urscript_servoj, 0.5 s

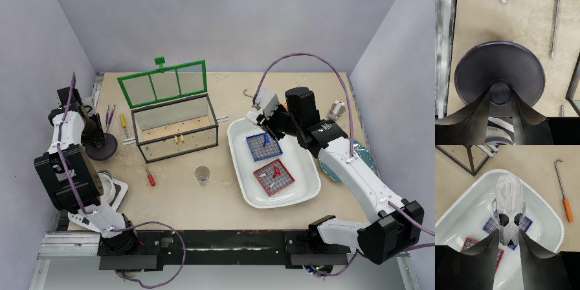R joints 24 72 66 -32 -13 -27, 320 -134 233, 60 51 -62, 76 -61 23, 25. L joints 22 99 74 -45 2 5, 334 442 97, 33 11 -94, 30 -95 0, 26. Camera -150 22 976, 47 0 -88, -1 -100 0
servoj([0.4228, 1.2652, 1.1545, -0.5635, -0.2279, -0.4688]) # right
rq_move(183) # right
servoj([0.3882, 1.7298, 1.2977, -0.7816, 0.0300, 0.0879]) # left
rq_move(180) # left

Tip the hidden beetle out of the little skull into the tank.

servoj([0.6138, 1.7950, 1.6273, -0.5370, -0.3738, -0.6223]) # right
rq_move(255) # right
servoj([0.3787, 1.7963, 1.1293, -0.5484, 0.0441, 0.1033]) # left
rq_move(255) # left
